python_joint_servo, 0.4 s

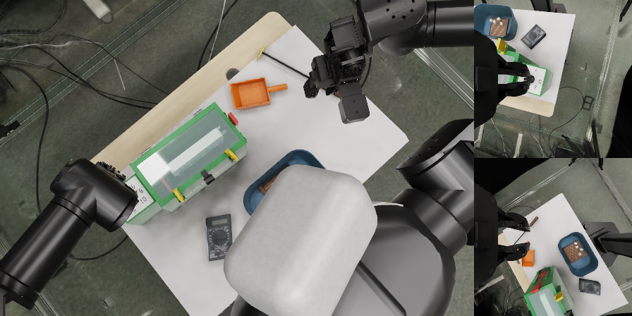R joints -12 -92 29 -130 18 -18 71, 277 -328 268, -1 1 -100, 50 87 1, 30. L joints -90 39 -109 -107 -121 -69 20, 402 178 183, 0 0 -100, 98 19 0, 9. Camera 153 42 1222, 14 -12 -98, -66 -75 0
right.servo_j([-0.201, -1.607, 0.505, -2.268, 0.317, -0.317, 1.241])
right.gripper.move(0.030)
left.servo_j([-1.577, 0.682, -1.895, -1.859, -2.115, -1.204, 0.345])
left.gripper.move(0.009)

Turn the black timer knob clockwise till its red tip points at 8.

left.servo_j([-1.705, 0.675, -2.103, -1.931, -2.330, -1.001, 0.526])
left.gripper.move(0.005)
